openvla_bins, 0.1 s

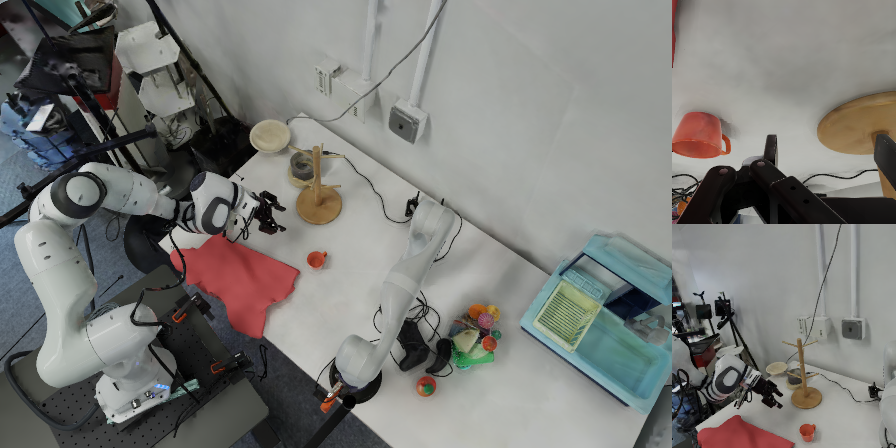R -179 -14 1579, 65 32 69, -5 -89 45, 72. Camera 1484, 1 -45 -89

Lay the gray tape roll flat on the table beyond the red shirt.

121 111 136 128 122 121 194
